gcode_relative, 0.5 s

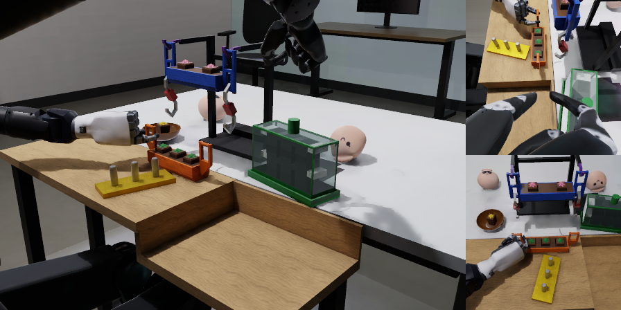R 514 -246 279, 1 70 -71, 100 -1 0, 14, tips -4 99 167, -4 133 183, -15 93 120, -33 96 122, -55 97 119. L 496 112 67, 99 0 -17, 0 -100 0, 34, tips -1 108 159, 0 164 168, 8 104 106, 27 105 107, 46 109 110. Camera -155 -801 418, 67 66 -34, 70 -72 -1

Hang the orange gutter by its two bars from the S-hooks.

T1 G91 G1 X0.0 Y0.0 Z0.0 A0.0 B0.0 C0.0 S18.0
T2 G91 G1 X14.1 Y-4.2 Z37.6 A0.4 B0.5 C0.9 S0.0
